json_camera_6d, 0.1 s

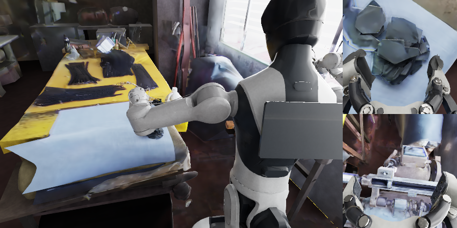R 728 -224 1202, -25 11 96, 95 -15 26, 120. L -113 66 1288, 28 64 71, 70 37 -61, 92. Camera 780, 1 -86 -51
{"right": {"position": [0.728, -0.224, 1.202], "rotation": [-0.172, -0.983, 0.072, 0.954, -0.147, 0.263], "gripper": 0.120}, "left": {"position": [-0.113, 0.066, 1.288], "rotation": [0.659, -0.671, 0.341, 0.696, 0.373, -0.613], "gripper": 0.092}}

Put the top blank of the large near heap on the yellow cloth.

{"right": {"position": [0.728, -0.224, 1.202], "rotation": [-0.172, -0.983, 0.072, 0.954, -0.147, 0.263], "gripper": 0.120}, "left": {"position": [-0.113, 0.068, 1.289], "rotation": [0.659, -0.672, 0.339, 0.695, 0.371, -0.616], "gripper": 0.091}}
